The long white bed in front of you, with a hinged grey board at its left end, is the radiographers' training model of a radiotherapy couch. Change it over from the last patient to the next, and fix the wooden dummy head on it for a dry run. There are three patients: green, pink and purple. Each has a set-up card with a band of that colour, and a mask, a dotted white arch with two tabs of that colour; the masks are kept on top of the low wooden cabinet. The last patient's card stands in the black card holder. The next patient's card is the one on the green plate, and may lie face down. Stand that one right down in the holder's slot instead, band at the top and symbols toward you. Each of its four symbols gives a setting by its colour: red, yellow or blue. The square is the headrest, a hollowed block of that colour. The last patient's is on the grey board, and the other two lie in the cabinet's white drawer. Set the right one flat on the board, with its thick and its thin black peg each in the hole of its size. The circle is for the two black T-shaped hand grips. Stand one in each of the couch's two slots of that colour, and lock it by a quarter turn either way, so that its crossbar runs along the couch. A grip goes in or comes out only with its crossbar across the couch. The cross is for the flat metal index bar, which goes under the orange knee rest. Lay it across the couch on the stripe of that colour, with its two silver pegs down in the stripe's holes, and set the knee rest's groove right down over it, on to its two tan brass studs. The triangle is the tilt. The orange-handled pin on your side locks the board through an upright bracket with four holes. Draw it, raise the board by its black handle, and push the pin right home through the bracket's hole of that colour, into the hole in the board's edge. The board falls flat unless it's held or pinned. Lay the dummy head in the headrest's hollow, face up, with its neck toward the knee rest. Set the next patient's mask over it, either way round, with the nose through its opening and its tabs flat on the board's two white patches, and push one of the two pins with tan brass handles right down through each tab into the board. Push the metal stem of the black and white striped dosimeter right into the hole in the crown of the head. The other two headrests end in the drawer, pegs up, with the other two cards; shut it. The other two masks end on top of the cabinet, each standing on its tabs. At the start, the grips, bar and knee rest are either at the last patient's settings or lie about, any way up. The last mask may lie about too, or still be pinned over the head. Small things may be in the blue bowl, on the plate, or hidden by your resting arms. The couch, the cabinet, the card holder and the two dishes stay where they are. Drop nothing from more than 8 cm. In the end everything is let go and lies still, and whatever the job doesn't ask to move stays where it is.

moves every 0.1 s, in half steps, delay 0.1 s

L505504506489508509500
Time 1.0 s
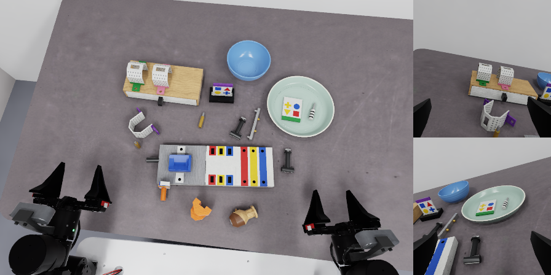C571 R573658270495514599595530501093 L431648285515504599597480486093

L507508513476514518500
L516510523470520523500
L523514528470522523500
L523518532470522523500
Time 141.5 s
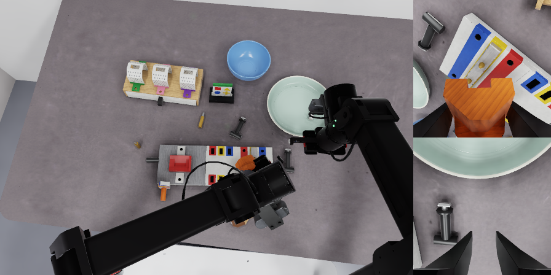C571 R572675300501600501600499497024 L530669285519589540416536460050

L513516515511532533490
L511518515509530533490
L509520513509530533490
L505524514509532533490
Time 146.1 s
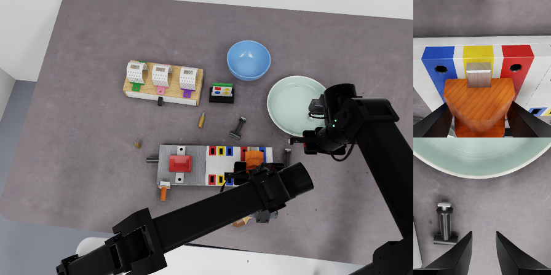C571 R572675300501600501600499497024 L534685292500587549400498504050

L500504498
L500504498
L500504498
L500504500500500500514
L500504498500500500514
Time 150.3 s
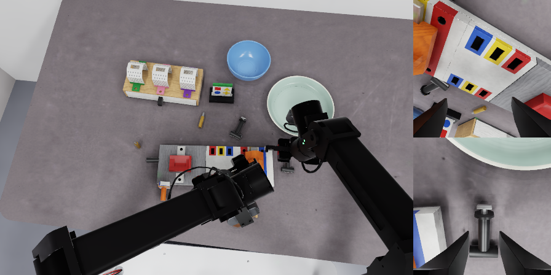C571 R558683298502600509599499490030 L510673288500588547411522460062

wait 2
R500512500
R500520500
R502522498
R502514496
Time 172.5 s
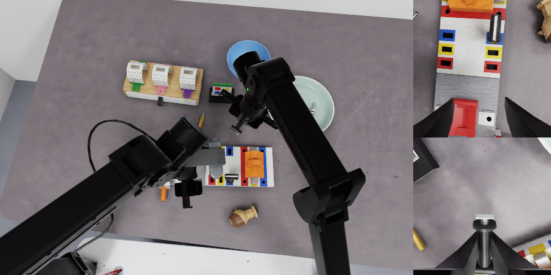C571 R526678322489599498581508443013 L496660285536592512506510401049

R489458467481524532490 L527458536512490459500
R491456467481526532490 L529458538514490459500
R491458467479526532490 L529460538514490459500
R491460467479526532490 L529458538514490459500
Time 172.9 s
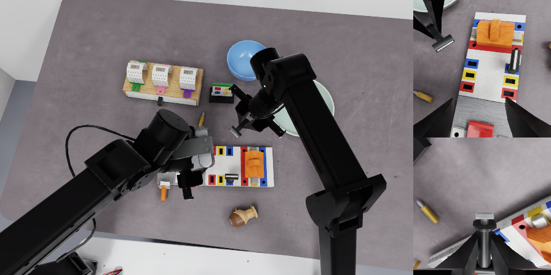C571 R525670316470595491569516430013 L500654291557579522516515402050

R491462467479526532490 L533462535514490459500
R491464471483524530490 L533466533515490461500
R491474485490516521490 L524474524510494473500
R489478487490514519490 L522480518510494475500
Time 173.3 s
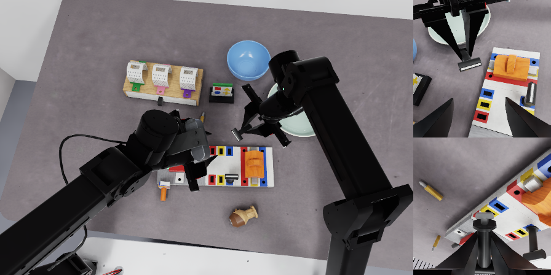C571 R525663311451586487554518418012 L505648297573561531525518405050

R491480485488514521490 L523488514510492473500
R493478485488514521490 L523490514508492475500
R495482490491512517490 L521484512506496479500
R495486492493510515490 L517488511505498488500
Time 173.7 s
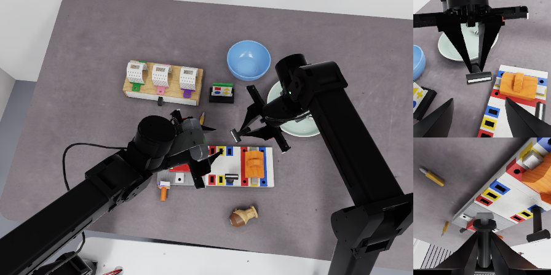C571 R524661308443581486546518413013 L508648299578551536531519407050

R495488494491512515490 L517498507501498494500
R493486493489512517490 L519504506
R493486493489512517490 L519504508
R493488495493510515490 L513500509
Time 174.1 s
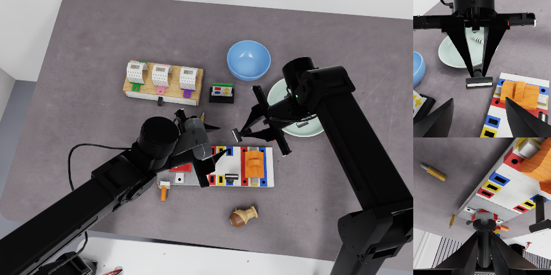C571 R524659306435575487538517409013 L511649300580548536531518407050

R496492498497506510490 L509494507
R496494500499502506490 L505492506
R496494500 L505494506
R496494498 L505494506
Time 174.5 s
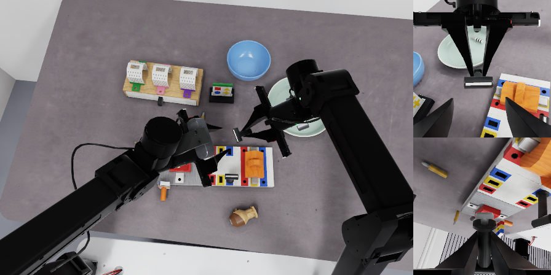C571 R524659307433573488535518408013 L511649300580548536531518407050

R496494498 L505494506
R496496498 L502496504
hold
hold
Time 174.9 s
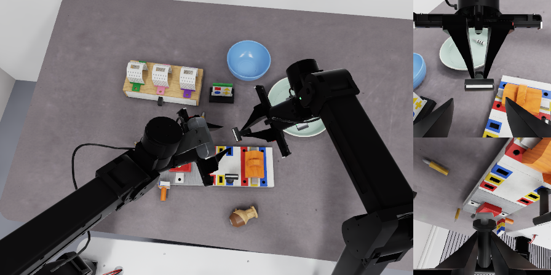C571 R524658307432572488535518408013 L512648300580547537532518407050

hold
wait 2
L515506507
L525514512
L525516512
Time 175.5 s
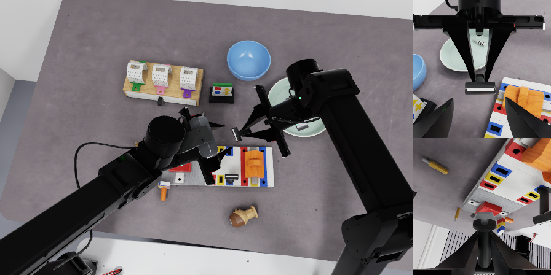C571 R523658307432572488535517408013 L514649301580547537533519407050

L513508507
L513504507
L513506507502500498500
L513508507
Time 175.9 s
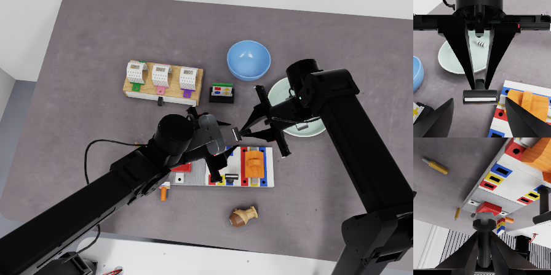C571 R523658306432572488535517408013 L517651303580547538533519407050

L513508507
L512508505
L512508505
L508506505
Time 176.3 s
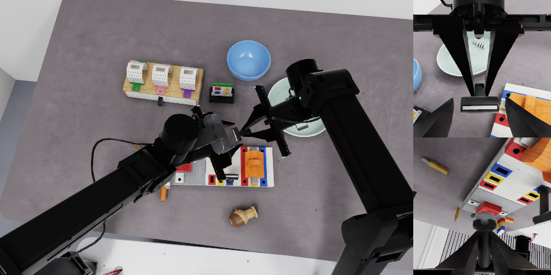C571 R523658306432572488535517408013 L519652304580546538533519407050

L504502504500498500460
L500500502500498500460
L500500500500500500465
L500500500500500500468
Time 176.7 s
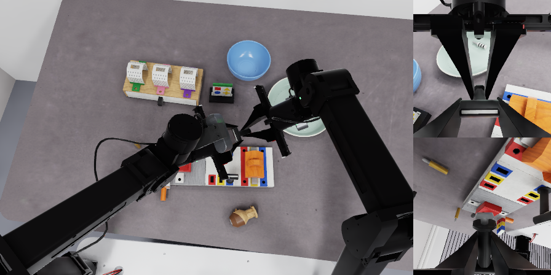C571 R523658307432572488535518408013 L520653304580546538533519407034

L500500500502500500468
L500500500500500500468
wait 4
R502502500500500500514
R502502500500500500513
R500500500500500500510
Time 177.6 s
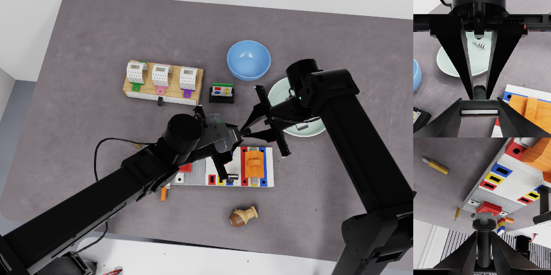C571 R523658307432572488535518408019 L520653304580546538533519408033

hold
hold
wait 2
R516486503
R531472505
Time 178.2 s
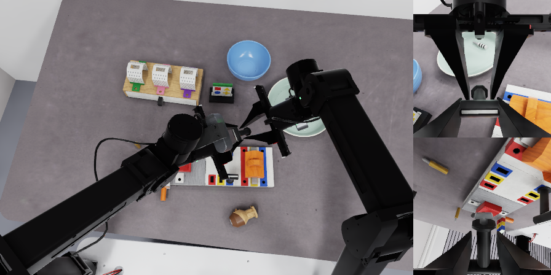C571 R523658306432572488535517408025 L520653304580546538533519408033

R539462505 L498506498495504512490
R541462504 L496510498490510525490
R551478510498506500500 L494518497489512529490
R566492518498514500500 L490526495487512529490
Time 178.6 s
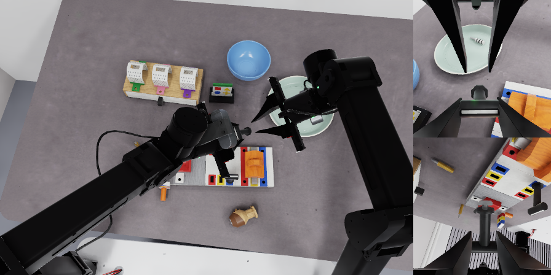C571 R531651308431572489533517407025 L521653305577554534529519406033

R564500522500518500500 L488528495488510525490
R539500515502510500500 L488526495488512527490
R510498505 L488530495487514531490
R496496500 L485532493485514535490
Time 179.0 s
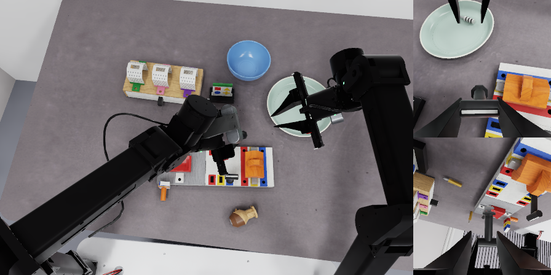C571 R541651311431572495524516404025 L520656305569568525520516403033

L485534491485514537490
L483534491485514537490
L485536489485514537490
L487536487485514537490
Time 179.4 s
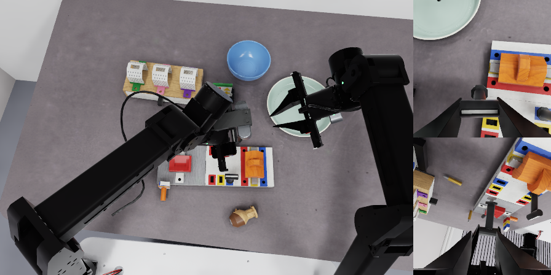C571 R541650311431572495525517405025 L519662305552585512508510401033

L487534487485514537490
L487532485485514533490
L487528485487512531490
L489524487488510527490
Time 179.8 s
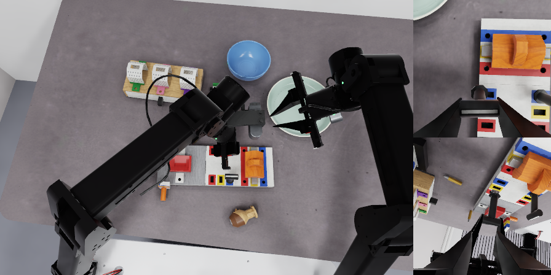C571 R541650311431572495525517405025 L518666304536593504500504400033

L491522487491506517490
L491522487493504509490
L495518492496502504490
L497514494
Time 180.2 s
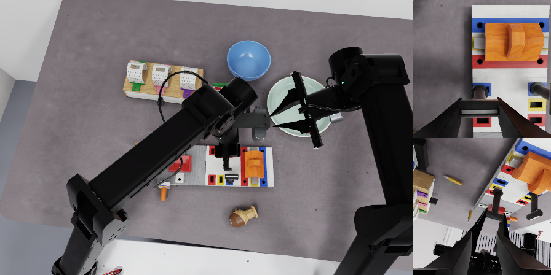C571 R541650311431572495525517405025 L518669303529596499496500400033

L497510494
L495508494
L496508496
L498506496
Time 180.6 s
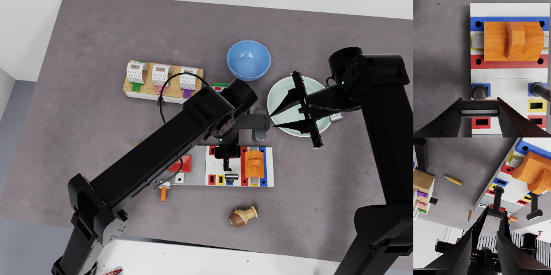C571 R541650311431572495525517405025 L518670302528596499496500400033

L498504496
L498504496
L496504496
L498504498
hold
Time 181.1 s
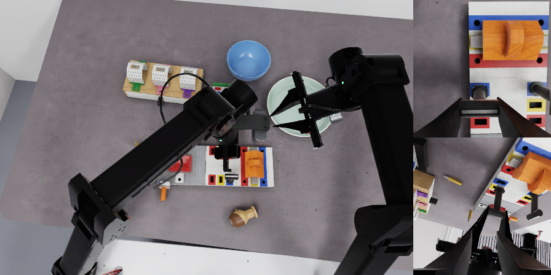C571 R541650311431572495525517405025 L517670302528596498496499400033

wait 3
L502502500
L502506500
L500510500
L502512500
L502510500
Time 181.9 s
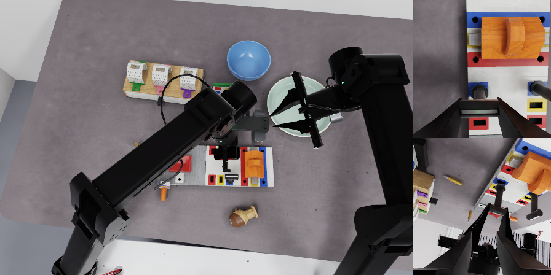C571 R541650311431572495525517405025 L517673302526596497496498400033

L504508502
L502508502
L502508502
L502508502
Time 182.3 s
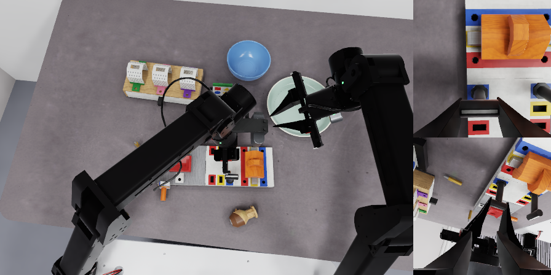C571 R541650311431572495525517405025 L517675302527596497496498400033

L502504502
L502504502
L502504502
L502504502
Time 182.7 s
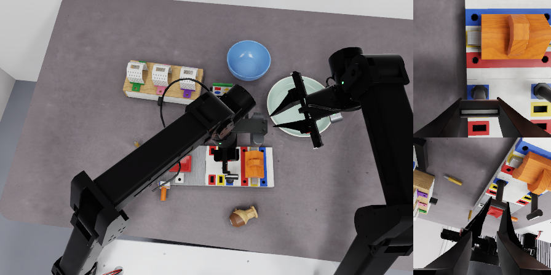C571 R541650311431572495525517405025 L517675302527596498496499400033

L502504502
L502504502
L502504502
hold
L502502502500484500490
L502502502500470500490
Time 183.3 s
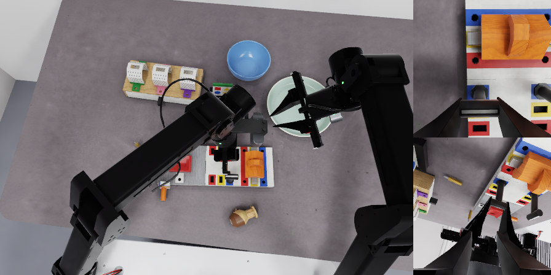C571 R541650311431572495525517405025 L517675302528596498498499400033

L500504502500460500490
L500504502500458500490
L500502502498458500490
L500502502498458500490
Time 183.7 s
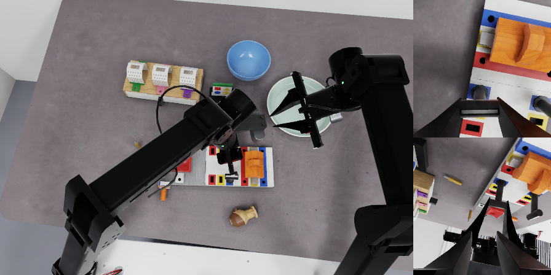C571 R541650311431572495525517405025 L517675302528596504519499402033

L500502502500456500490
L500502500500456500490
L498502500498456500490
L498502500498458500490
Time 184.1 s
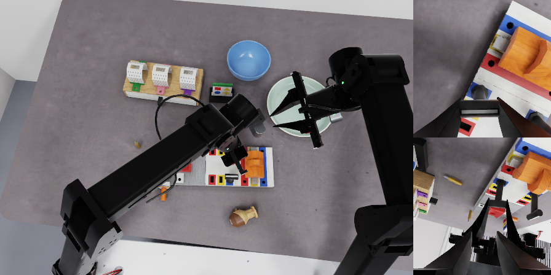C571 R541650311431572495525517405025 L517675302526596512544499410033

L498502500498458500490
L498502500500456502490
L496502500498456502490
L496502500498456500490
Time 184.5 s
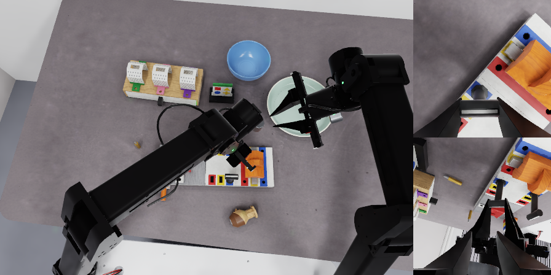C571 R541650311431572495525517405025 L517675302521596518568499427033

L496502500498458500490
L496502498498458502490
L496502498498456502490
L496502498498456500490
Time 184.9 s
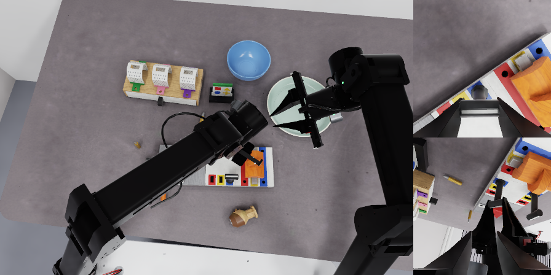C571 R541650311431572495525517405025 L517675303517596522583499444033

L496502498498456500490
L496502498498458502490
L496500498498458502490
L494502497498456502490
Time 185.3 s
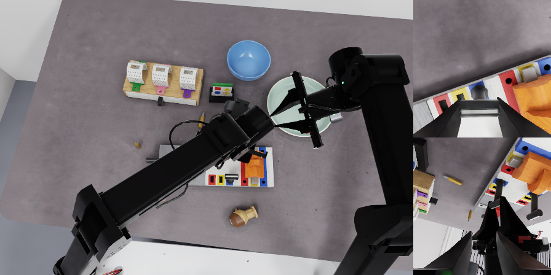C571 R541650311431572495525517405025 L517675303511596526594498467033

L494500497500456500490
L496500496500456500490
L496502496498472502490
L496502498498488502490
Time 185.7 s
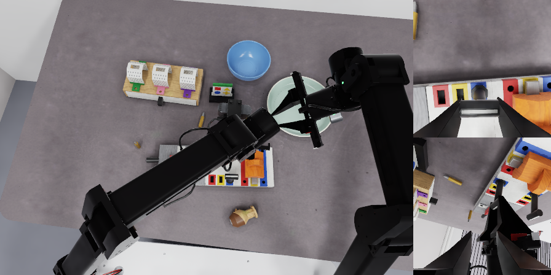C571 R541650311431572495525517405025 L516675302504596528600498493034

L496500498
L496500498
L496500498
L496502498
L496502498
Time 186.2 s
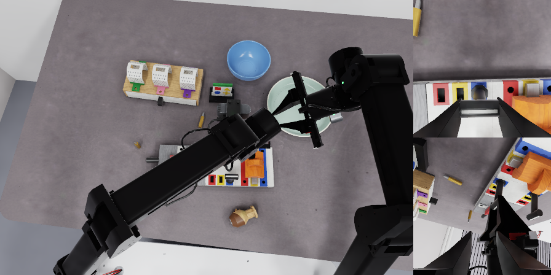C571 R541650311431572495525517405025 L516675302504596527600498495034

L496500498
L496500498
hold
hold
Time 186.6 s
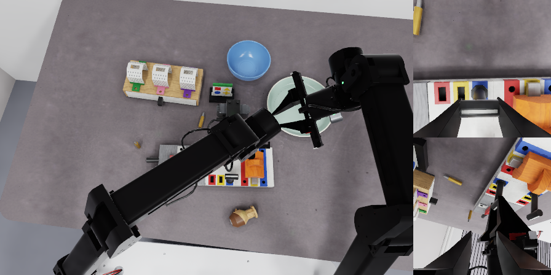C571 R541650311431572495525517405025 L516675302503596527600498495034

hold
L500500500500500500514
L500500500500500500514
L500500500500500500511
L502498504
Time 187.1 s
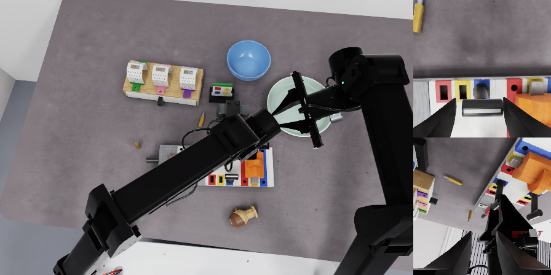C571 R541650311431572495525517405025 L516676302502597526600499495046

L502496504
L502496504
L502496502
L502472498
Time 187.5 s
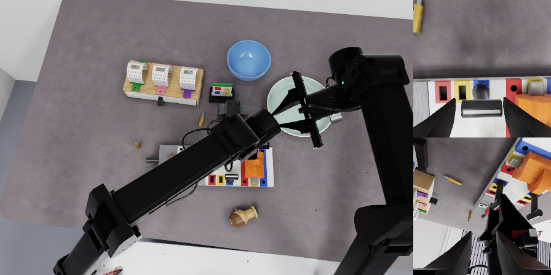C571 R541650311431572495525517405025 L516676302502596526600499495046

L499446494
L479448512
L455466532
L455480534
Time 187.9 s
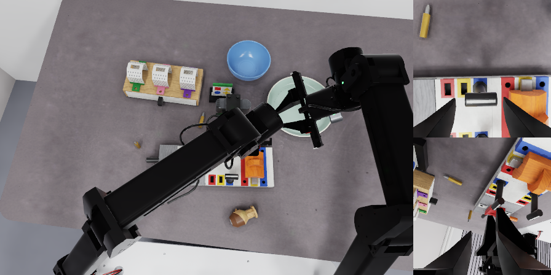C571 R541650311431572495525517405025 L514668303503596527600498495046

R492508479501500488500 L455490540
R486518457502498476500 L457498540
R484512457504498476500 L458502542
R484516455506500475533 L460504542
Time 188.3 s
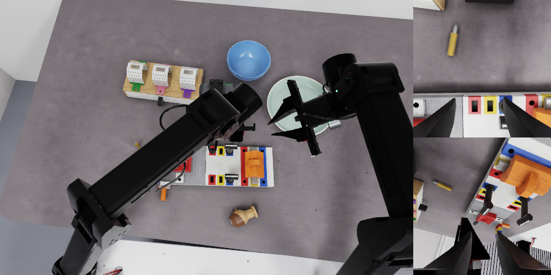C571 R539652306438578493529515405025 L505667311502597526600499497046

R483524445504502476533 L463506539
R481524439504502474519 L462508542
R485514463505502484500 L475502530
R489516463505502484500 L493496513
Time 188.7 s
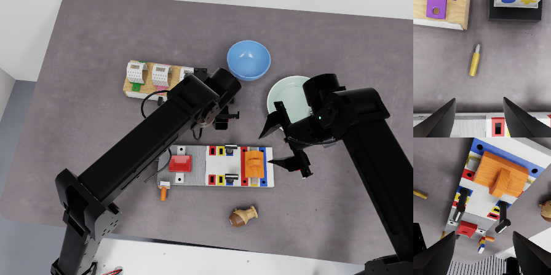C571 R535656294450586493532511406057 L497669319502597526600499497046

R486524451504502480500 L506496499
R480524437504500478500 L506496497
R485514463505502486500 L504496500
R489516465505504484500 L504496500
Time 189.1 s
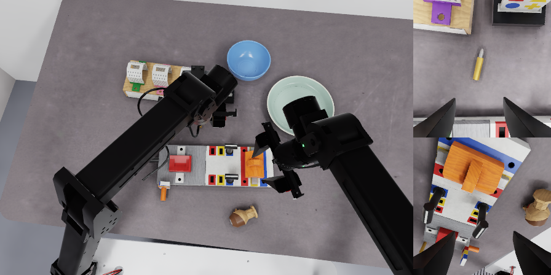C571 R531660284461592494535508407057 L497669320502597526600499496046

R486524453504502480500 L502496500
R480528437504500478500
R489518463505502486500
R489518465505504484500
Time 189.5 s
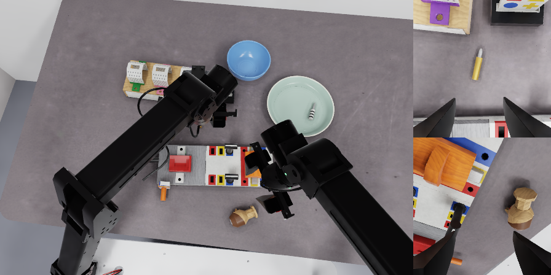C571 R528665274472596494537505407057 L497669320503596526600499496046

R486526453506504479500
R481530441504502478500
R491520465505504484500
R494520476505504484500
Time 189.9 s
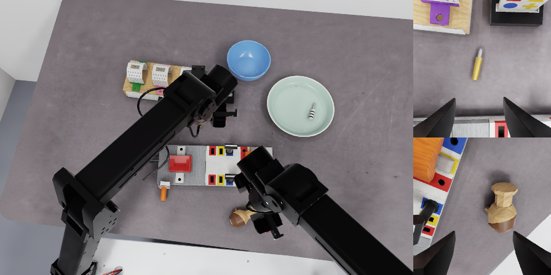C571 R525669264485599495538501407057 L497669320503596526600498495046

R494524476507504483500
R494526476505502484500
R494520482505504486500
R497516486503504488500
